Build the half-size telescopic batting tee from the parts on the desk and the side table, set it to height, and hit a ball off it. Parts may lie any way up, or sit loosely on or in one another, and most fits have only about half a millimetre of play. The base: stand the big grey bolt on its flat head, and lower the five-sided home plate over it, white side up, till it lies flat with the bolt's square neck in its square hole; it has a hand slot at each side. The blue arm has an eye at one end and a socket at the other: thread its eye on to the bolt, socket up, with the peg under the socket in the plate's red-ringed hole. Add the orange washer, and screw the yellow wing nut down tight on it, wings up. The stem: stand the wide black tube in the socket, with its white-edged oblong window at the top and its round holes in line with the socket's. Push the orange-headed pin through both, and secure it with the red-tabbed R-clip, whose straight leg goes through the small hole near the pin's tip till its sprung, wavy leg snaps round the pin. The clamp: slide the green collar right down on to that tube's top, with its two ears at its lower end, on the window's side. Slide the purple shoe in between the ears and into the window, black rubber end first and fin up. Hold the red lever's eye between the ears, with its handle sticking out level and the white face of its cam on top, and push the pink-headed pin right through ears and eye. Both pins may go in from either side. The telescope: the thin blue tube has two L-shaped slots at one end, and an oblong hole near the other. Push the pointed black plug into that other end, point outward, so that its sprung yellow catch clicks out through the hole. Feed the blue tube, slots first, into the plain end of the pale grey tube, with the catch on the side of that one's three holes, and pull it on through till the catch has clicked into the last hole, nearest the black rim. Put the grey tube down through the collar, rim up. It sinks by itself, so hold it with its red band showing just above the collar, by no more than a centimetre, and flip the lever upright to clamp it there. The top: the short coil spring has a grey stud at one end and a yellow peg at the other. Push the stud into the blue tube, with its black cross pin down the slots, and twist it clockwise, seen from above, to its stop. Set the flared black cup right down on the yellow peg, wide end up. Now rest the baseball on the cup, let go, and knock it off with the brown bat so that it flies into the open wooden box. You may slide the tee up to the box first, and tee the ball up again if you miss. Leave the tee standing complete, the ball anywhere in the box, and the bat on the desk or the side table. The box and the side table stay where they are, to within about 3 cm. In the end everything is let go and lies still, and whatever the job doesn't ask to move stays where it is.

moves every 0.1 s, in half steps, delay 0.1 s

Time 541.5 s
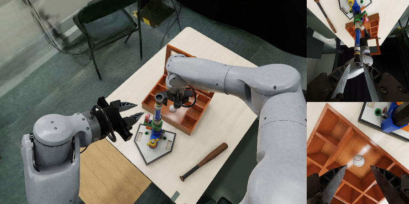C562 R524713361500600499400500494057e574609317 L492640322569550552439501580031e444654224

R500518498
R500518500
R500518498
R500516498
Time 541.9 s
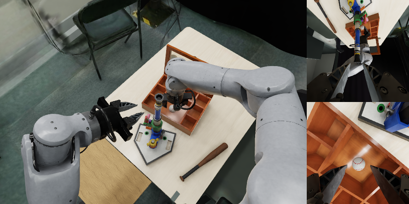C562 R524717360500600499400500494057e572611317 L492640322569550552439501580031e444654224

R500512500
R500512500
R500514500
R500512498
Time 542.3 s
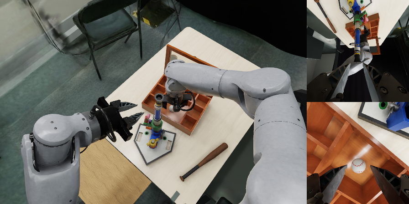C562 R524719361500600499400500494057e571612317 L492640322569550552439501580031e444654224

R502506498
hold
hold
hold
R502500500500500500460
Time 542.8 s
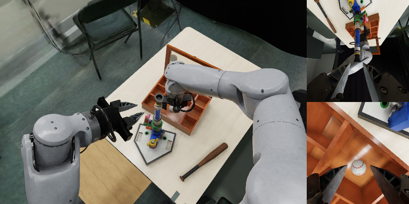C562 R524721360500600499400500494057e571613317 L492640322569550552439501580031e444654224

R500500500500500500460
R500500500500500500460
R502500500500500500465
R502500500500500500465
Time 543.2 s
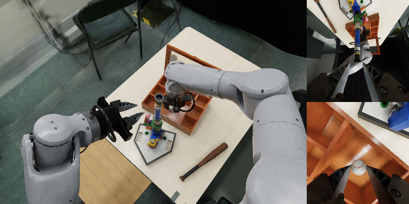C562 R524721360500600499400500494036e571613317 L492640322569550552439501580031e444654224

R500500500500500500465
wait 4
R502488500
R502476502
R499450504
R497430506
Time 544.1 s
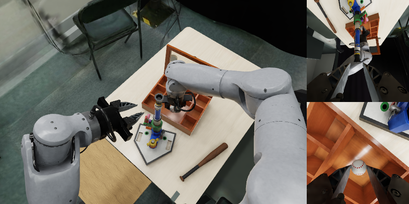C562 R525718359501600498400501494036e572612317 L492640322569550552439501580031e444654224

R497430508
R497442508
R497466506
R497486506
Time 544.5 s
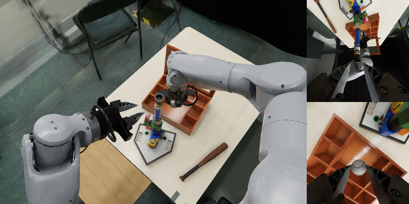C562 R525707360500600499400500494036e576607317 L492640322569550552439501580031e444654224

R498496502
R498496502
R498496502
R498496502
R498496502
R498496502
R498496502
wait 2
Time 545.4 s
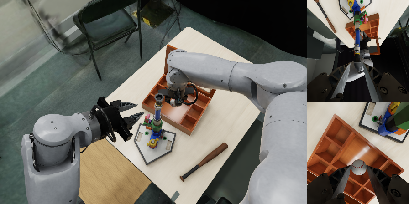C562 R525706360500600499400500494036e577606317 L492640322569550552439501580031e444654224

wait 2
R491484507502506502490
R482466511503510505490
R468438523507518507490
R461418528509524510490
R455402527510526512490
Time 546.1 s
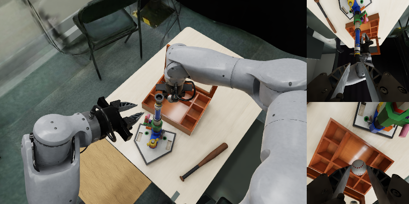C562 R520697363497600501400497504036e578604317 L492640322569550552439501580031e444654224

R457398523510528514490
R461394516508530514490
R466392510506532511490
R468392499502534511490
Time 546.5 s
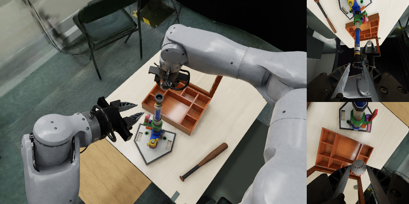C562 R512677366490599508404488525036e580598317 L492640322569550552439501580031e444654224

R469394491500534512490
R477398480498534510490
R481402470496534510490
R485408457492532509490
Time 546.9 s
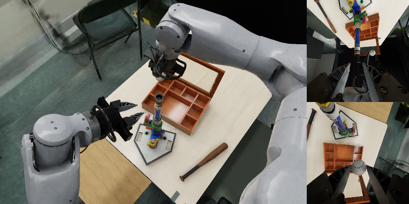C562 R507657362485598509414482549036e583592317 L492640322569550552439501580031e444654224

R489414447488532508490e515456492
R494422438487532506490e518454491
R501424437487532504490
R501442435485526504490
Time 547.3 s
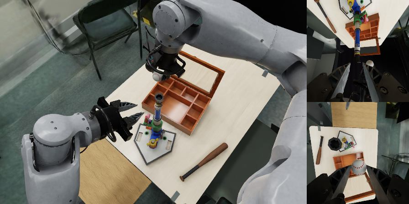C562 R505640350482598503430485569036e586586315 L492640322569550552439501580031e444654224

R502462443487520502490
R502474452489516502490e514472488
R501482468494510501490e512470490
R504488478496508499490
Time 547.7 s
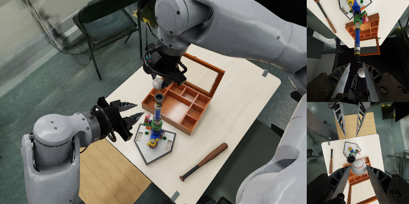C562 R505633338481598496440491580036e589582313 L492640322569550552439501580031e444654224

R502492476494508501490
R504498476494508501490
R503498482496506499490e507480493
R500498488e503476494
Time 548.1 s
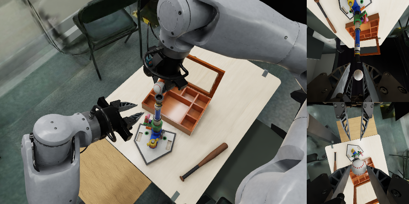C562 R506632333480598493444495583036e590580312 L492640322569550552439501580031e444654224

R502502500
R500510500
R500516500
R500518498
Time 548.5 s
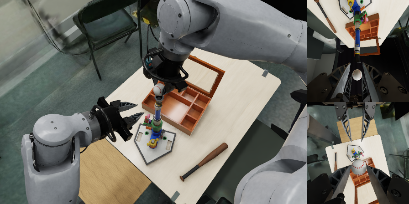C562 R505632333480598494445494583036e591577311 L492640322569550552439501580031e444654224

R500516498e501484496
R502510498e501482496
R501498504
hold
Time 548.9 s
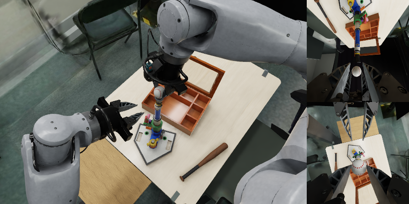C562 R506635332480598493445495584036e591576311 L492640322569550552439501580031e444654224

hold
hold
R500508502
R500514502
R500516500
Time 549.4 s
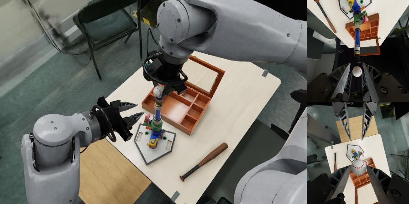C562 R505635333480598494445494583036e591576311 L492640322569550552439501580031e444654224

R502518500
R502516500
R502514498e500488498
R502512498e501484496
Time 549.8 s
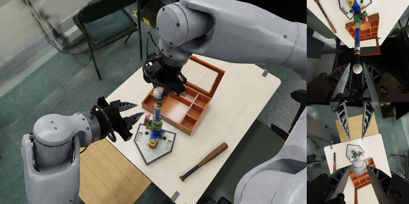C562 R505638333480598493445495583036e591576311 L492640322569550552439501580031e444654224

hold
hold
hold
hold
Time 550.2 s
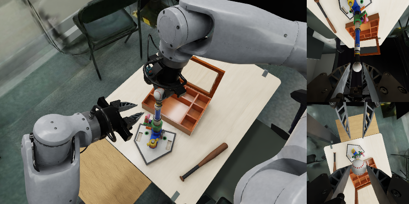C562 R506639333480598493445495583036e591575310 L492640322569550552439501580031e444654224

R498502500498500500514
R500502500498500500514
R500502502500502500512
R502502500
hold
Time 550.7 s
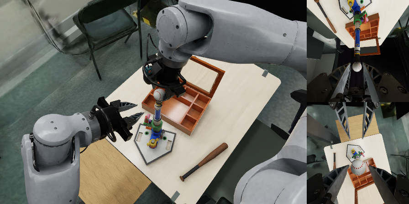C562 R505639333480598493445495583048e591574310 L492640322569550552439501580031e444654224

hold
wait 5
R504484503 L483506493500498500500
R506468503 L466512486500496500500
R514458511504492503500 L447522479500492500500
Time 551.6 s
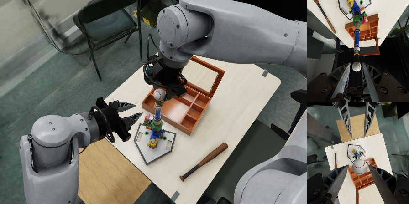C562 R506638332481598492445496584048e591574310 L490640322569550553439501579031e444654223

R522456514508486503500 L440526473500490500500
R520466512506490501500 L451522477498492500500
R524484512508484501500e517486483 L449522477498492500500
R532498516512474502500e524492478 L442524474500492500500
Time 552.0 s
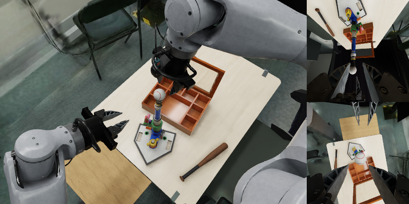C562 R510632334481598494438493578048e594573308 L480644318566550557434501575031e442655214

R528500513512478502500 L447524477500492500500
R529502511512478502500 L449522475498492500500
R535506510512474502500 L444524472498490500500
R531504509508478501500 L449522477500492500500
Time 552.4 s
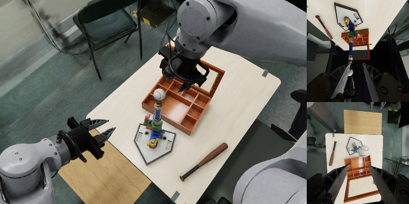C562 R517632337481598499425486565048e598574304 L469648313562550561430501572031e442655206

R529504509508478501500 L449524477500492500500
R533506512512474502500 L442526474498490500500
R529506509510478502500 L447524477498492500500e513502474
R529508509508478501500e522510479 L447524477498492500500e514502478
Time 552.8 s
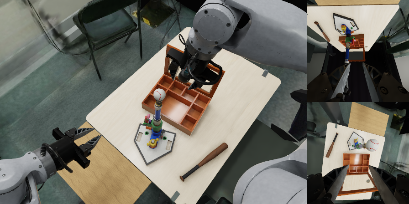C562 R523634339480598502415482550048e603577301 L458653308558550564426500567031e442655199

R531510509510474502500e522514477 L441524476500490498500
R525504510510478502500 L451522477500492500500
R523508506510478502500 L449524475498492500500
R525514506510472502500 L442526472498490500500
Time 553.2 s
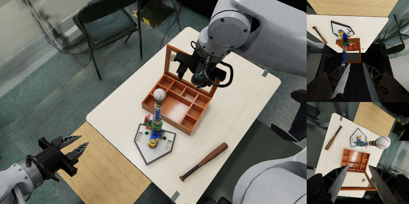C562 R529636340480598505408479533048e607581297 L448657304555550567422500563031e444655195

R522514504508478501500 L447524477498490500500
R520518501508478501500 L449524477498492500500
R520524499508472501500 L442526474500492500500
R518522499506478501500 L449522475500492500500
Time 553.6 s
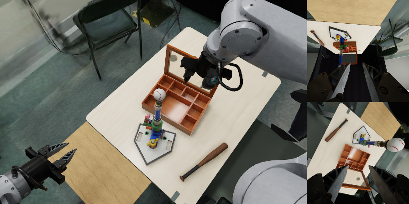C562 R533639341478597508404477513048e610585293 L437661300550550571419500558031e444654191

R517530497506474501500 L459518479498494498500e509502497
R517538495508466501500 L461518481498494498500e508502501
R516550489506464501500 L473510491
R513554486504462499500 L492502497
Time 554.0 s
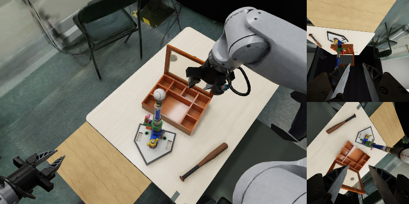C562 R537646341476597509403477490048e613590289 L428664296547550572416501554031e445654190

R509560483502462498500
R507562481502462498500
R506566479502462498500
R504566478502462498500
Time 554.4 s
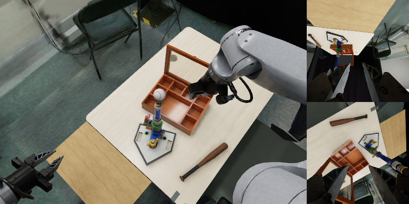C562 R538658339475597506410479462048e614592286 L428665296547550573416501554031e445654190

R506564477502462498500
R509570471501460496500
R512580466501454494500
R513590458499448494500
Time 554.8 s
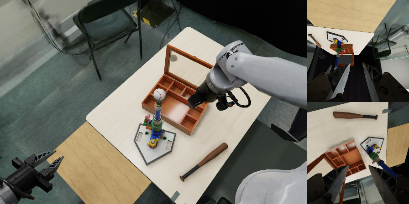C562 R538667338473596507421482441048e614590286 L428665296547550573416501554031e445654190

R514584454497450493500
R509568461499458496500
R504556466502462498500
R504552466504462499500
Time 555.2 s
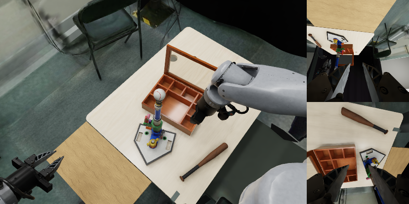C562 R540682331475597500445486418048e613589288 L428665296547550573416501554031e445654190

R503546460504462499500
R499544457502462500500
R500540453502460500500
R502538452504460501500
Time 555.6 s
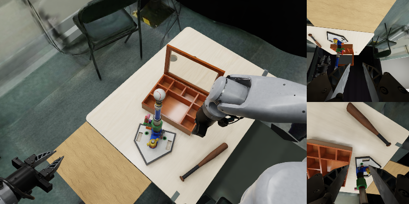C562 R540691324476597497470490405048e613590289 L428665296547550573416501554031e445654190

R499532447504462503500
R499530445504462503500
R500528443504462501500
R500526441504462501500
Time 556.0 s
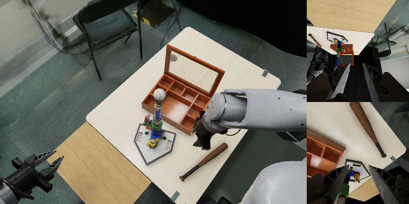C562 R540697315476597495498494400048e613590289 L428665296547550573416501554031e445654190

R498524439504462503500
R500522439504462503500
R500522439504462503500
R499520445502466502500
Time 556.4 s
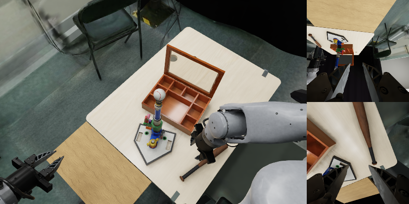C562 R539702304476597493527499404048e613591289 L428665296547550573416501554031e445654190

R501514460500478502500
R499512469502482502500
R499512471502482500500
R499510471502484500500
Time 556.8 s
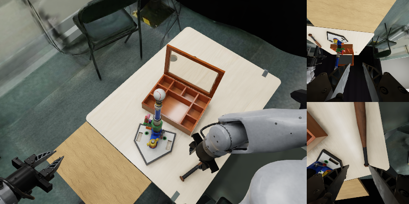C562 R540705297476597490543502410048e612591289 L428665296547550573416501554031e445654190

R498508477502486500500
R499506482500490500500
R499506484500490502500
R499506484500490502500
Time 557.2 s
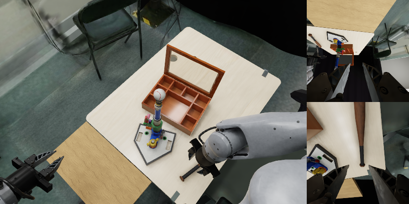C562 R539706293477597490551503414048e612592290 L428665296547550573416501554031e445654190

R501506484500490500500
R498504487502492500500
R499502492
R501502496
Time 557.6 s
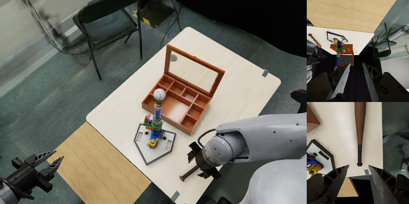C562 R539707290477597489556504417048e612592290 L428665296547550573416501554031e445654190

hold
hold
R498518500495498495485
R498534500491498492485
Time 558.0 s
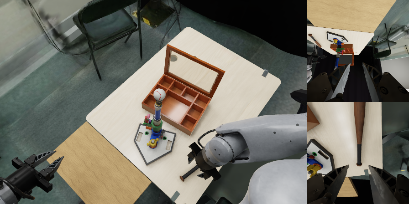C562 R539708290477597488556503417045e611592291 L428665296547550573416501554031e445654190

R496544501491498492491
R496544501491500492500
R496538499493500493500
R496526499495498495500
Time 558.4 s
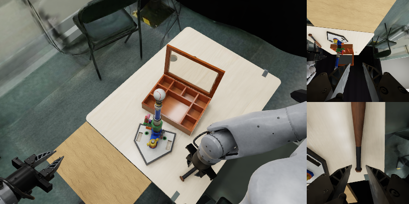C562 R539715290482597482556495417034e605597298 L428665296547550573416501554031e445654190

R498522498
R498520498
R499518496
R497516495e481504519
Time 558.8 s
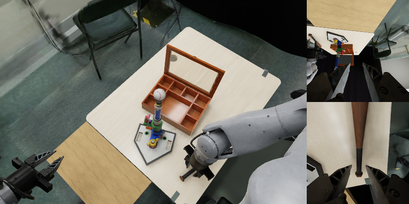C562 R538720290483597480556493418034e601599302 L428665296547550573416501554031e445654190

R498512498e481500519
R495510505
R493512505
R496510499
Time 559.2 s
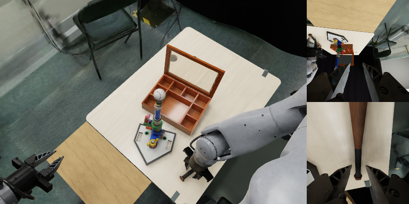C562 R538722289484597480556493418034e599600305 L428665296547550573416501554031e445654190

R500506498
hold
hold
hold
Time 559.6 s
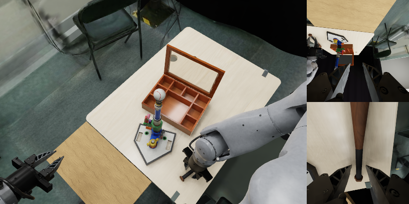C562 R538723289484597480556493418034e598600305 L428665296547550573416501554031e445654190

R500500500500500498466
R500500500500500498466
R500500500500500500480
R500500500500500500487
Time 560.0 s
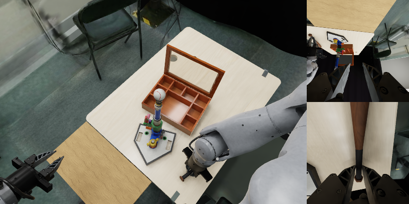C562 R538723289484597480556492418014e598600305 L428665296547550573416501554031e445654190

R500500500500500500487
R500500500500500500487
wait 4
R500490500
R500480500
R499464504
R499452506
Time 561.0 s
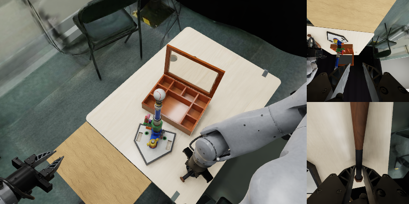C562 R538721288484597479557492418014e599599304 L428665296547550573416501554031e445654190

R497452508
R497458508
R497476506
R497490506
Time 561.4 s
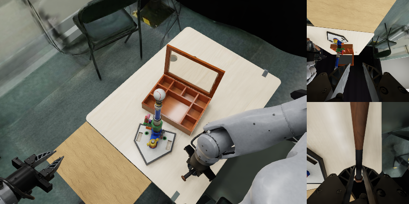C562 R538713288485597479557491418014e603596301 L428665296547550573416501554031e445654190

R499496506
R499498506e495494505
R499498504e495494507
R497498506
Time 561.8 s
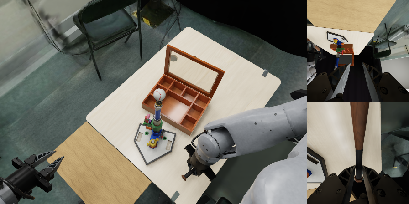C562 R538712288485597480556492418014e604595300 L428665296547550573416501554031e445654190

R495498505
R495498503
R497498504
R497498504
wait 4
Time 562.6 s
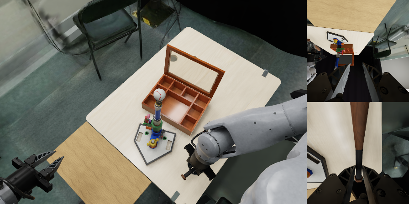C562 R538712289484597480556492418014e603594301 L428665296547550573416501554031e445654190

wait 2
R499490508498506498490
R495480515497514495490
R491464531497524495490
R489452541495530493490
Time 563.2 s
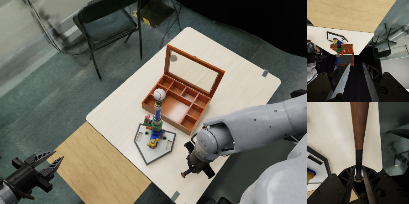C562 R537709290485597479550489414014e604594300 L428665296547550573416501554031e445654190

R490444549493534493490
R487442553493536493490
R489442553495536491490
R489442553495536491490
